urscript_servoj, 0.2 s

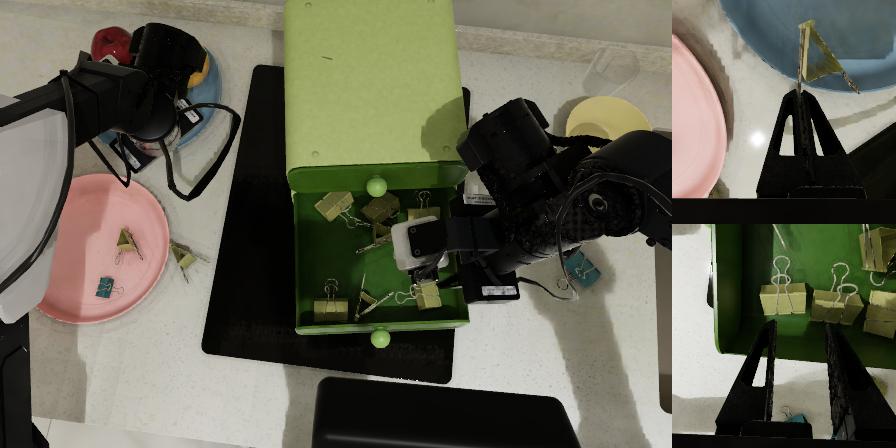R joints 39 112 -98 53 7 -63, 307 -68 166, -8 34 -94, 98 17 -2, 28. L joints -10 124 -98 34 21 -56, 467 301 61, 25 26 -93, 74 -67 1, 2. Camera 170 40 760, 28 2 -96, 9 -100 0
servoj([0.6833, 1.9551, -1.7156, 0.9244, 0.1205, -1.0923]) # right
rq_move(185) # right
servoj([-0.1766, 2.1646, -1.7151, 0.5883, 0.3631, -0.9754]) # left
rq_move(251) # left

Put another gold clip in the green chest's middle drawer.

servoj([0.5906, 1.9292, -1.6757, 0.8764, 0.1651, -1.1106]) # right
rq_move(187) # right
servoj([-0.2468, 2.0649, -1.5834, 0.5740, 0.3940, -1.0512]) # left
rq_move(255) # left
